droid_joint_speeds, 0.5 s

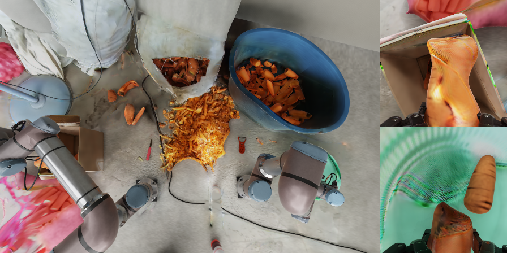R joints -28 -96 149 -150 -71 16, 38 -721 47, 21 -26 -94, 71 -62 34, 59. L joints 130 -94 90 -86 -89 57, 265 733 353, 0 0 -100, 27 96 0, 60. Camera 143 62 1234, 22 -2 -98, -3 -100 2

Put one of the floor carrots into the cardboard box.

[0.00, -0.26, -0.12, 0.39, 0.00, -0.01, 0.17, -0.02, 0.01, 0.35, -0.38, -0.01, 0.00, 0.78]
